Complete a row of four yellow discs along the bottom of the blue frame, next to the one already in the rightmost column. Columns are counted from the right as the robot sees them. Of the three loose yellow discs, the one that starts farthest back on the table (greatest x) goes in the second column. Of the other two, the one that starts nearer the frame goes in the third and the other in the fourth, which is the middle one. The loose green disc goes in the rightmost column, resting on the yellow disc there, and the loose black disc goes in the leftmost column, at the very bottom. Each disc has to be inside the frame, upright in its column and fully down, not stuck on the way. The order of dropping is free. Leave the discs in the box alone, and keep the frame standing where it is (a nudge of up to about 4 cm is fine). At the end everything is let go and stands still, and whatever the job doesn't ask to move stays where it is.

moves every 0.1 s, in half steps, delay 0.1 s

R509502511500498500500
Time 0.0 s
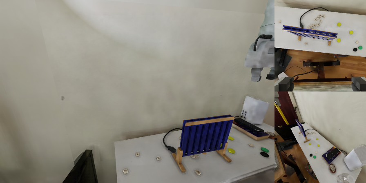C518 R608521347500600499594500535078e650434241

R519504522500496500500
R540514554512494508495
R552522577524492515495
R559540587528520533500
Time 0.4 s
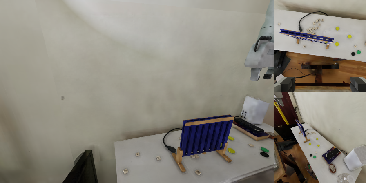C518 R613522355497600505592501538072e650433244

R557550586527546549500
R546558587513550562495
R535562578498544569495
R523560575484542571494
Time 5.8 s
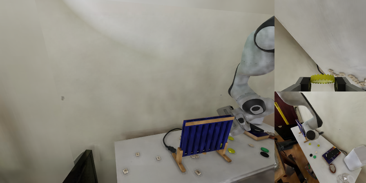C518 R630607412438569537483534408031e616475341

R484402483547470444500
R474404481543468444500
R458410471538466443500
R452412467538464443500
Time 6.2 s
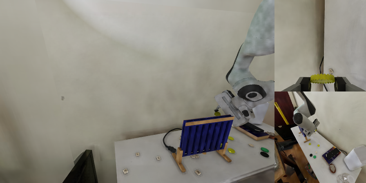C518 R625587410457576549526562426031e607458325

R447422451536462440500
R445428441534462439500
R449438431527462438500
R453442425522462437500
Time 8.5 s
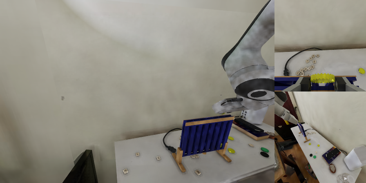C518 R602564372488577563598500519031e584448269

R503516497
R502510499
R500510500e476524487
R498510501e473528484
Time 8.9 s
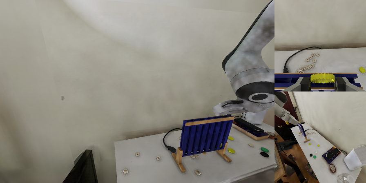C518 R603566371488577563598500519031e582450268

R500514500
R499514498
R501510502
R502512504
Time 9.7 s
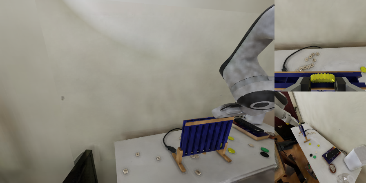C518 R603570371488577563598500519031e577456266

hold
hold
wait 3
R500500500500498500519
R500500500500498500519
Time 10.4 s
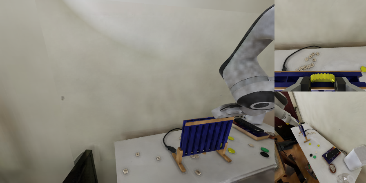C518 R603570371488577563598500519034e577456266

R508494490499502503512
R517488479498506505500
R536504473494524525500e518480501
R550524475491538544500e516480530
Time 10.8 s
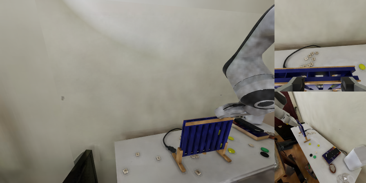C518 R605569369487577562599505514049e579454267

R560542488487544559500
R558546498483546569500
R554548508480544573500
R555552510479542571500e555494637
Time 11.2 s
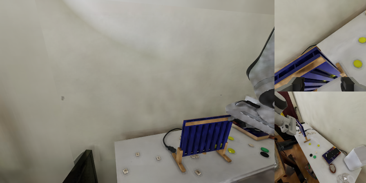C518 R617577367474575561585548478049e587448283

R545558508473540571500
R540558511469538571500
R541558517461534568500
R541558519455532566500
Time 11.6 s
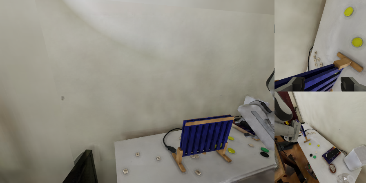C518 R627587369454567558538574444049e598451310

R536560521446532560500
R534562522439530554500e556560591
R528564523434530547500e555560578
R527562525433532546500
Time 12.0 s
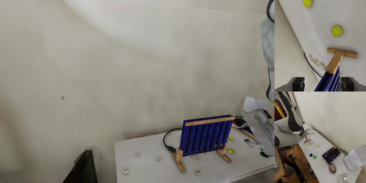C518 R636600374436564542485543411049e608465332

R522570521435530536500
R514578522439528530500
R505576522465518516500
R499572518490506507500
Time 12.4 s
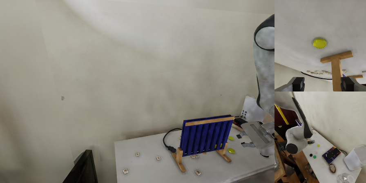C518 R639613378430565531462503407049e615477342

R496550506e513540518
R492534501e509524511
R496512502
R498506496
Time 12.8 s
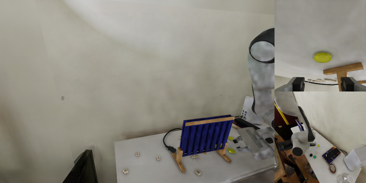C518 R639622380429564531460501408049e618485346

R498504496
R498504496
R498504496
hold
hold
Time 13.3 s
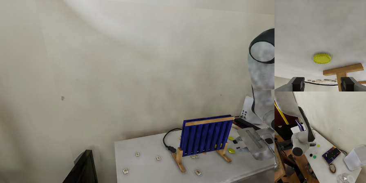C518 R639622380430564531460500408049e618485346

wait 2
R495514502
R490526507
R486536508
R489534509
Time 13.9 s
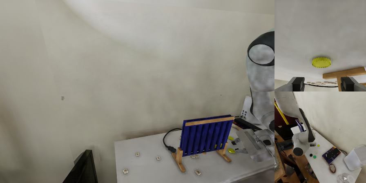C518 R637626380430564530460500408049e617488347

R496524506
R499518503
R501512502500500500495
R499508503500500500495
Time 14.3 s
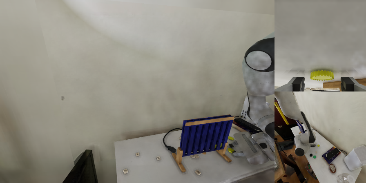C518 R636630381430564530460500408048e617492348

R499504503500500500494
R501502502500500500494
R501502502498500501494
R501502502498500501494
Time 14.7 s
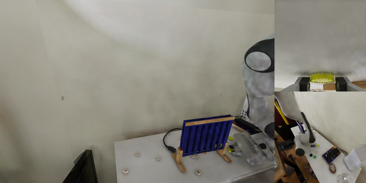C518 R636631381430564530460500408033e617493348

R501500502500500500494
R502500499500500500494
R500500500500500500494
R500500500500500500495
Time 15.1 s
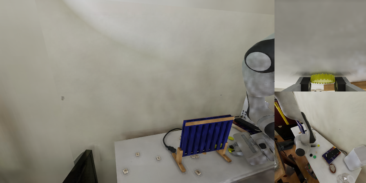C518 R636631381430564530460500408031e617493348

R500500500500500500495
R504486498500500500507
R505470498
R512430497510490493500
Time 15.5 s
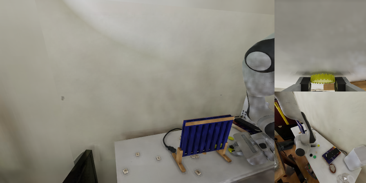C518 R636630381430564530461500408031e617490347

R514400496518482485500
R504386500538480468500
R495388504557478452500e460380426
R485394505561484440500e451380406
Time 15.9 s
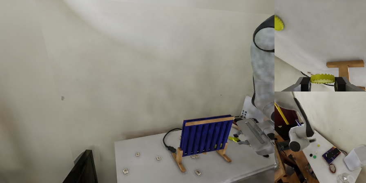C518 R639611382437569536476527407031e614474339

R482394508555488433500
R469394514543488426500
R456396513533486422500
R449402514527474424500
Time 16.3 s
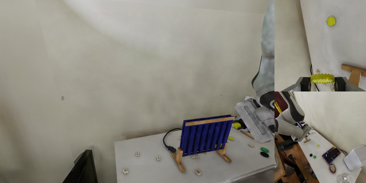C518 R635589385469576557513563423031e604453318

R450410511523462430500e464466405
R454428505519448439500e474478424
R452436500515438445500
R447446489512434449500
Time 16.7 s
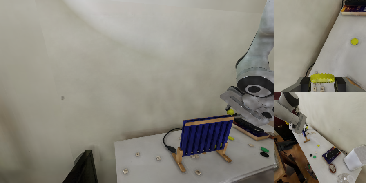C518 R622570387488577563573550453031e595445296

R444450483511434447500
R438458473511436447500
R437466467513436446500e446524399
R432480447512446457500e449528391
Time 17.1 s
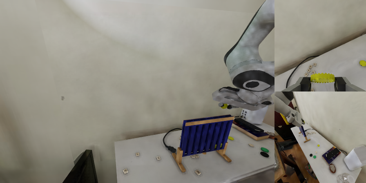C518 R611562383488577562598520495031e590445282

R427488434508458468500
R439502438503480483500
R456512452
R478520479
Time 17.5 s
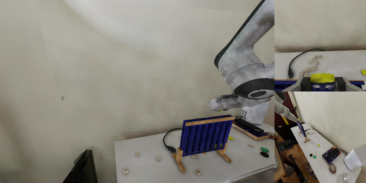C518 R597561371488577562598499520031e583450264

R488520497e470532483
R496510506e478524490
R497504503
hold
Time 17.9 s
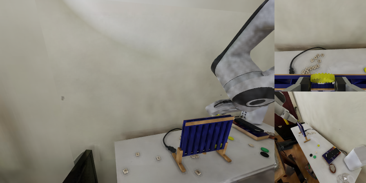C518 R594565369488577563598499520031e579454261

hold
hold
hold
hold
hold
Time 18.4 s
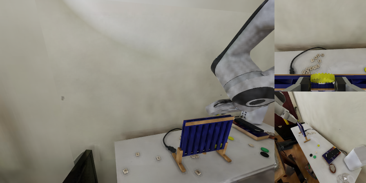C518 R594565370488577563598499519031e579454261

hold
R502506499
R502512499
R500512500
R501512502
R499512503e480526489
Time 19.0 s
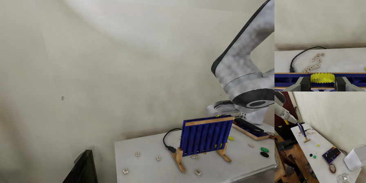C518 R594566369488577563598500520031e578455260

R501516502e476530487
R500516500
R500514500
R501512502
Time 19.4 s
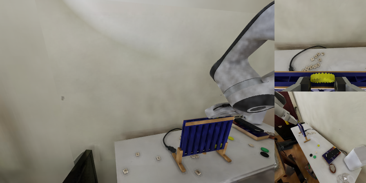C518 R594568369488577563598499520031e575459259

R502510504
R501506502e490516492
Re492512493
hold
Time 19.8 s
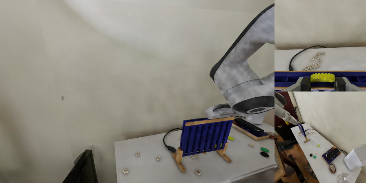C518 R594569370488577563598500520031e574460259

hold
hold
hold
hold
hold
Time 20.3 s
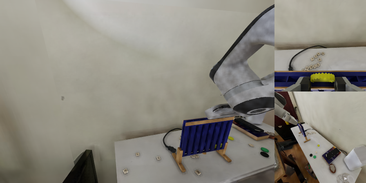C518 R594569369488577563598500520031e574461258

hold
hold
R500500500500500500519
R500500500500500500519
R507488501500500500512
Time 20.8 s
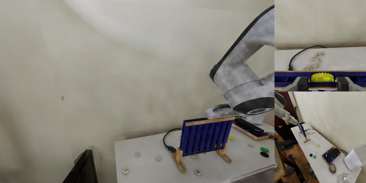C518 R594570369488577563598500520045e574461258

R514476502
R543464527498510510500e519470522
R564462550497518517500e523462556
R580474571492540536500
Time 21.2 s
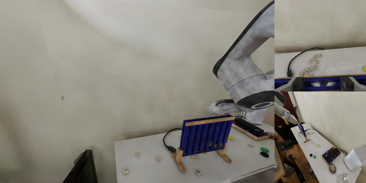C518 R600565373488577563599504514049e577457262

R578486575489560553500
R576498576485558559500
R577506573484554562500
R580522569482550567500
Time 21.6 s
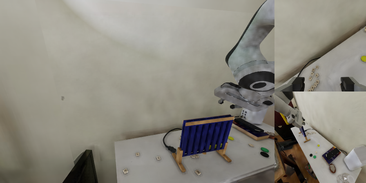C518 R619562390482576562582546467049e591447289

R585528571482546567500
R584542565476544568500
R581552558472542570500
R573568546467540568500
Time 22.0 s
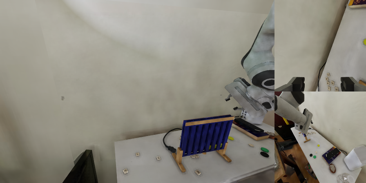C518 R635569401466573559540568439049e603447310

R573576540465540564500
R562586527458538563500
R556590521455538562500e576576595
R546596510451536557500e581578582
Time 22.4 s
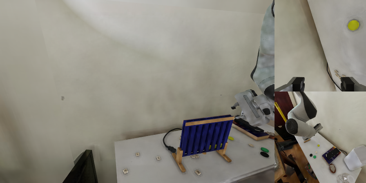C518 R649586406448569551485552416049e613462332

R541596508448534554500
R528600503453522541500
R521606504462512528500
R513588505480506514500
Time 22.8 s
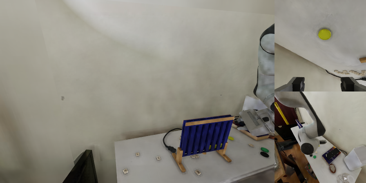C518 R657612404433565537453502412049e628481347

R508568507495500504500
R504536509e521524508
R502522510e518512505
R507504510
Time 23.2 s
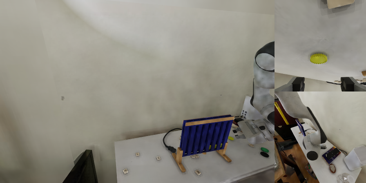C518 R657622404432564535453498412049e631492350

R506498508
R502496505
R501496508
R503494507
R503494507
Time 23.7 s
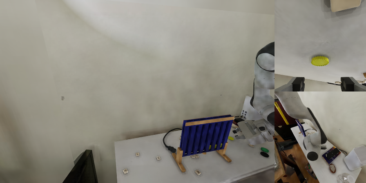C518 R658623404432564536453499412049e633492350

R504496505
hold
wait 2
R493512503
R485526507
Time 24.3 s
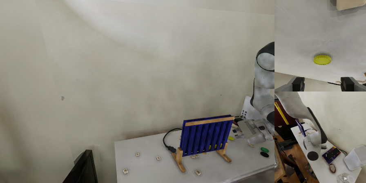C518 R658623405432564536453500412049e633493351

R484536507
R488536508
R496524506
R498520505
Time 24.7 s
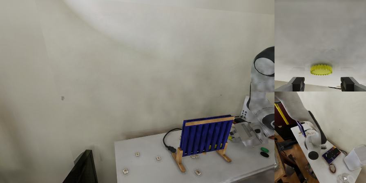C518 R655629406432564536453500412049e632497351

R501514502500500500495
R500510500500500500495
R500506500500500500494
R501504502500500500494
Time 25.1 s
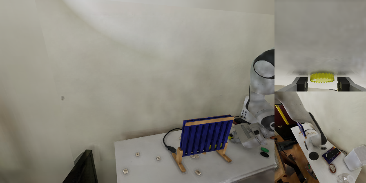C518 R655631406432564536453500412042e633499352

R501504502500500500494
R500502500500500500494
R500502500500500500494
R500502500500500500495
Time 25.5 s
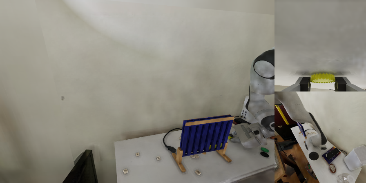C518 R655631406432564536453500412032e633499352

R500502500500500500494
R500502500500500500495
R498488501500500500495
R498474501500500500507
